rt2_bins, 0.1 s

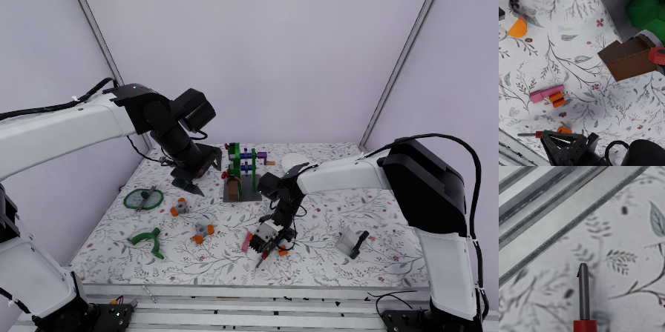R 167 -35 45, -50 38 -78, 63 78 -3, 12. L 269 122 238, 17 -28 -95, 86 -44 28, 82. Camera -74 2 598, 74 3 -67, 2 -100 -2

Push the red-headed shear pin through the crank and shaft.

0 132 128 131 128 131 114 255 128 128 128 128 128 128 33
